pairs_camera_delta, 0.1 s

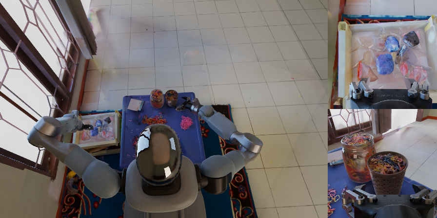R 99 -58 1498, -60 -28 75, 71 -61 34, 103. L -566 154 1463, 1 27 96, 100 -5 1, 76. Camera 1738, -2 -49 -87

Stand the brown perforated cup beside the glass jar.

R: position x=+20 y=+3 z=-41 rotation rx=+0.4 ry=-0.2 rz=+0.0 grip=+1 | L: position x=+0 y=+0 z=+0 rotation rx=-0.1 ry=+0.1 rz=+0.1 grip=+1
